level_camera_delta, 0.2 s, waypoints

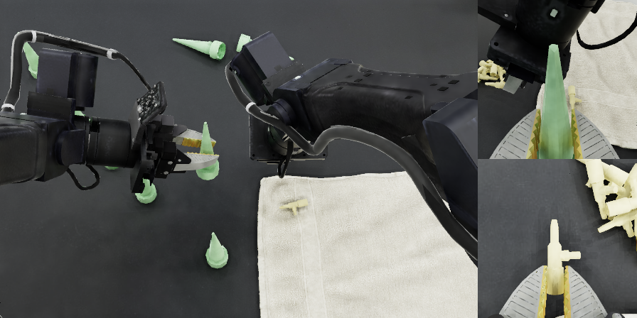R 52 670 389, -3 94 34, 100 3 1, 8. L -51 576 327, 92 37 10, 15 -12 -98, 17. Camera 716, -1 88 48, 100 2 0

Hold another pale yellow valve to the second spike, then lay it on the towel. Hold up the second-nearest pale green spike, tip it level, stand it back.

R496469486505455511492 L512477512514536493483
